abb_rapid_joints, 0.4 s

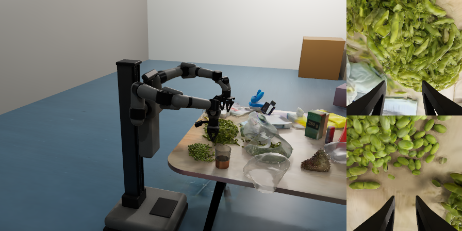R joints -90 34 -81 -84 -14 -52 -66, 460 -57 68, 1 -1 -100, -9 100 -1, 24. L joints -88 60 -65 -99 5 -1 -90, 489 195 172, 0 -1 -100, -85 52 0, 44. Torso joints 400. Base. Camera 748 -1728 830, -29 89 -34, 95 31 0
T_ROB_R: MoveAbsJ [-90.4,33.8,-80.6,-84.4,-14.2,-52.2,-66.3], vmax, fine, tool0;
T_ROB_R: g_MoveTo 24.4;
T_ROB_L: MoveAbsJ [-87.8,59.6,-65.3,-99.0,5.3,-0.7,-90.1], vmax, fine, tool0;
T_ROB_L: g_MoveTo 44.3;
Set_torso [400.0];
Set_base [0.0,0.0,0.0];

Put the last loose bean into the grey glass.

T_ROB_R: MoveAbsJ [-86.6,31.0,-79.3,-84.9,-22.1,-55.4,-63.1], vmax, fine, tool0;
T_ROB_R: g_MoveTo 24.9;
T_ROB_L: g_MoveTo 44.7;
